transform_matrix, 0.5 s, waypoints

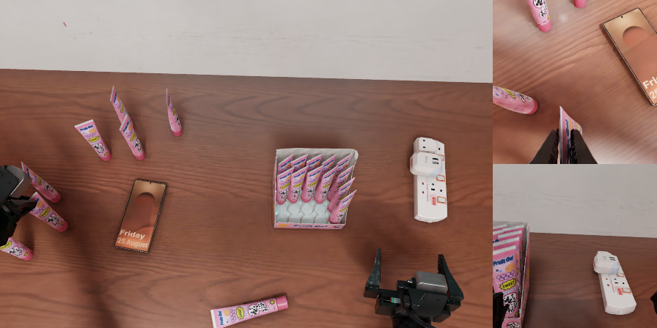R 242 -267 196, 99 -12 -6, -11 -98 15, 96. L 332 422 152, 52 -37 -77, -58 -81 -1, 6. Camera 75 -4 878, 44 2 -90, 4 -100 0
right matrix: 0.080 -0.111 0.991 0.242 0.142 -0.982 -0.121 -0.267 0.987 0.150 -0.063 0.196; gripper: 0.096
left matrix: 0.621 -0.583 0.524 0.332 -0.455 -0.812 -0.366 0.422 0.639 -0.011 -0.769 0.152; gripper: 0.006

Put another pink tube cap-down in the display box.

right matrix: 0.078 -0.110 0.991 0.242 0.141 -0.983 -0.120 -0.267 0.987 0.150 -0.062 0.196
left matrix: 0.618 -0.575 0.536 0.332 -0.459 -0.818 -0.347 0.406 0.638 -0.031 -0.769 0.208; gripper: 0.000
